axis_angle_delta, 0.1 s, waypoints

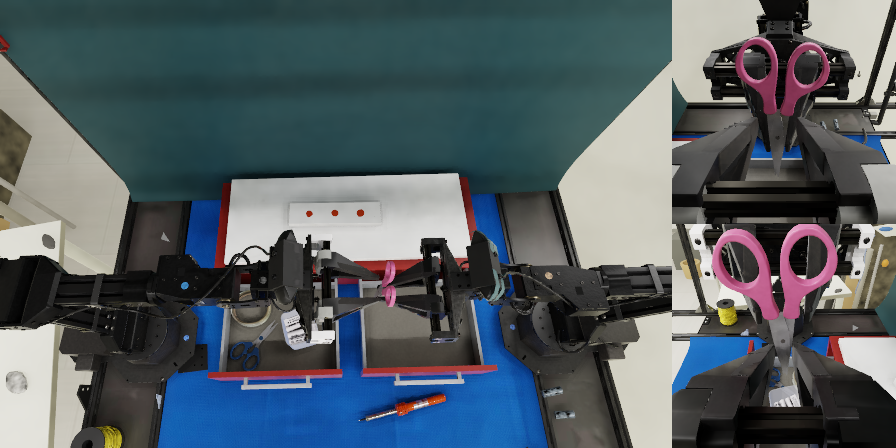R -1 -46 408, 0 99 -13, 100 0 0, 12. L -2 -24 434, 1 -99 -13, -100 -1 0, 27. Camera -158 30 1012, 41 0 -91, -2 -100 0

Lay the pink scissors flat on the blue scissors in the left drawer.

right position: 0.0 0.0 0.0; rotation: -0.31 0.95 -0.03 0.1; gripper: 0.0
left position: 0.0 -0.6 -0.2; rotation: 0.12 -0.90 -0.43 0.3; gripper: 2.7
